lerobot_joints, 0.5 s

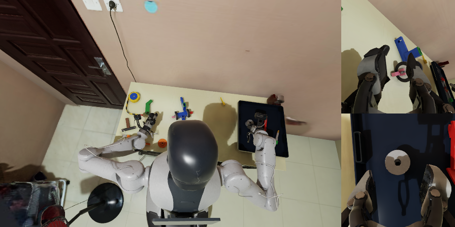R joints 56 45 -45 -118 -33 10 54, 346 -546 105, 67 -19 -72, -26 -97 1, 72. L joints 36 -21 9 -117 -20 -6 44, 420 179 120, 89 -45 -11, -19 -58 79, 24. Camera 26 56 1227, 34 1 -94, -1 -100 -1
{"right_j1.pos": 55.9, "right_j2.pos": 44.7, "right_j3.pos": -44.6, "right_j4.pos": -118.5, "right_j5.pos": -33.4, "right_j6.pos": 9.7, "right_j7.pos": 54.3, "right_grip.pos": 59, "left_j1.pos": 36.1, "left_j2.pos": -21.5, "left_j3.pos": 8.9, "left_j4.pos": -117.3, "left_j5.pos": -19.8, "left_j6.pos": -5.8, "left_j7.pos": 44.3, "left_grip.pos": 20}

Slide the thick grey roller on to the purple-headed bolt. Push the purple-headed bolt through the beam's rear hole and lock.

{"right_j1.pos": 55.9, "right_j2.pos": 44.7, "right_j3.pos": -44.6, "right_j4.pos": -118.5, "right_j5.pos": -33.4, "right_j6.pos": 9.7, "right_j7.pos": 54.3, "right_grip.pos": 60, "left_j1.pos": 34.5, "left_j2.pos": -17.3, "left_j3.pos": 11.4, "left_j4.pos": -110.3, "left_j5.pos": 2.4, "left_j6.pos": -12.2, "left_j7.pos": 43.2, "left_grip.pos": 20}
